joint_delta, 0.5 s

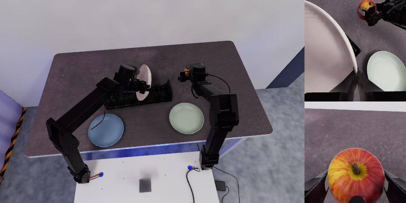R joints -3 102 62 10 -2 -2, 509 -317 127, 85 1 -52, 2 -100 1, 69. L joints -40 104 98 -36 14 -14, 354 -54 237, 38 -66 -65, -63 -70 34, 3. Camera -161 -45 941, 52 -3 -86, -10 -99 -3

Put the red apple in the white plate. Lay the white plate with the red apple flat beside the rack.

R509466463504508505460 L471467476485474510497
